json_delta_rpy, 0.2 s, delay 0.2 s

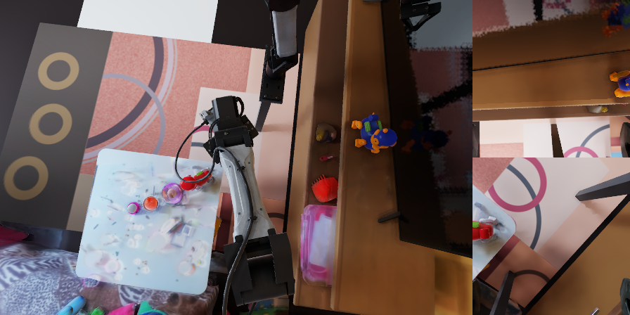R -115 39 368, -7 26 -96, 73 67 13, 97. L 274 347 592, 46 -3 -89, -1 -100 3, 98. Camera -74 -136 1091, -2 16 -99, 99 13 0

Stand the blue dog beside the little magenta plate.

{"right": {"position": {"x": 26.2, "y": 3.1, "z": 9.2}, "rotation": {"roll": 1.4, "pitch": 1.3, "yaw": -5.3}, "grip": 1.00}}
